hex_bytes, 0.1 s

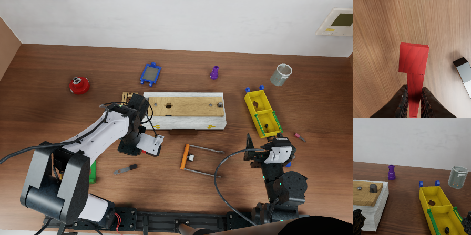R 286 651 262, -3 8 100, 100 -7 3, 89. L -127 781 270, 1 100 -1, -25 -1 -97, 11. Camera 836, 2 89 45, 100 -2 0

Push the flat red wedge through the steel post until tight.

800800800800800800000800800800800800800FFF
